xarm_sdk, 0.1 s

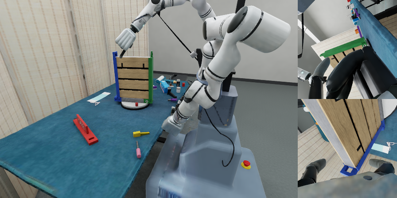R 496 55 378, 41 -58 -70, 23 81 -54, 86, tips -5 74 141, -13 147 152, -15 87 76, -34 79 72, -51 80 66. L 155 241 104, 42 -91 5, 36 11 -93, 74, tips 5 77 139, 18 142 151, 21 87 84, 37 78 73, 54 80 67. Camera 1 906 486, 34 -85 -40, -93 -37 -1
right.set_servo_cartesian([496.5, 55.3, 378.4, -142.6, 28.1, -176.1])
right.set_gripper_position(702)
right.move_thumb(-4.9, 74.0, 141.5)
right.move_index(-12.5, 147.4, 152.5)
right.move_middle(-15.4, 86.8, 76.4)
right.move_ring(-34.2, 78.7, 72.5)
right.move_little(-51.4, 80.2, 66.2)
left.set_servo_cartesian([155.4, 241.0, 103.8, -86.7, 22.1, -154.0])
left.set_gripper_position(604)
left.move_thumb(5.2, 77.2, 138.5)
left.move_index(18.5, 142.4, 151.5)
left.move_middle(21.2, 86.7, 83.7)
left.move_ring(37.0, 77.6, 72.6)
left.move_little(54.4, 80.3, 67.3)

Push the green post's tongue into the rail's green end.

right.set_servo_cartesian([520.7, 41.3, 369.6, -141.1, 28.5, -177.0])
right.set_gripper_position(752)
right.move_thumb(-4.9, 74.1, 141.5)
right.move_index(-12.5, 147.1, 152.5)
left.set_servo_cartesian([155.4, 240.9, 103.8, -86.7, 22.1, -154.0])
left.set_gripper_position(634)
left.move_thumb(5.2, 77.6, 138.3)
left.move_index(18.6, 142.0, 151.5)
left.move_ring(37.0, 77.7, 72.5)
